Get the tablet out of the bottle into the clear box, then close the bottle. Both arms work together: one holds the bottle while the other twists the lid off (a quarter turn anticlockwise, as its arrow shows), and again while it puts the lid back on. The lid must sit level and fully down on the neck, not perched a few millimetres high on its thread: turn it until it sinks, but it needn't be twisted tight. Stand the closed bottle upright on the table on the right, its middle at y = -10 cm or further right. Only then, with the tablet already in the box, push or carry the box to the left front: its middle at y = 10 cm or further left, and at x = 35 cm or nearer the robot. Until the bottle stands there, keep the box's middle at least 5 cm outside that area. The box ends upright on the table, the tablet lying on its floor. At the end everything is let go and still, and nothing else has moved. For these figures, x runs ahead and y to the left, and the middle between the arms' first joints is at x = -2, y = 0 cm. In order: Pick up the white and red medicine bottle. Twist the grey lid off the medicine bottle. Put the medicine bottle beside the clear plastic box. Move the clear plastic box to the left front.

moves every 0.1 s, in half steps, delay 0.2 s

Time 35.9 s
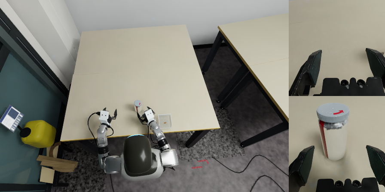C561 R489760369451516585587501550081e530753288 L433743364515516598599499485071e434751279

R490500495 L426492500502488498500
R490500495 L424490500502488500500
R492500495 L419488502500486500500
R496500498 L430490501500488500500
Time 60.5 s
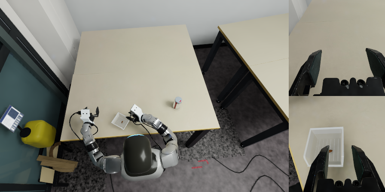C561 R464753356416540537544511589035e534741311 L405739366499515599600498501071e425744283

done
